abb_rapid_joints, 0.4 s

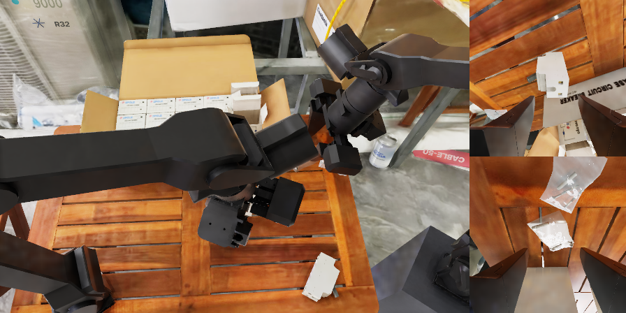R joints -20 95 61 -44 -17 124, 251 -94 51, 1 35 -94, -100 1 -1, 51. L joints -13 82 59 -54 -14 136, 139 53 105, 31 -13 -94, 41 91 1, 44. Camera -111 80 636, 51 -3 -86, -5 -100 1
T_ROB_R: MoveAbsJ [-20.0,95.2,60.6,-43.9,-16.9,123.9], vmax, fine, tool0;
T_ROB_R: g_MoveTo 51.2;
T_ROB_L: MoveAbsJ [-13.2,81.8,59.2,-53.5,-14.3,135.9], vmax, fine, tool0;
T_ROB_L: g_MoveTo 43.7;

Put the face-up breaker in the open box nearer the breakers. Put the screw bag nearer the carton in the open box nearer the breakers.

T_ROB_R: MoveAbsJ [-17.9,100.4,57.7,-35.7,-16.9,125.5], vmax, fine, tool0;
T_ROB_R: g_MoveTo 45.7;
T_ROB_L: MoveAbsJ [-11.4,84.7,54.9,-46.1,-14.2,135.6], vmax, fine, tool0;
T_ROB_L: g_MoveTo 42.4;
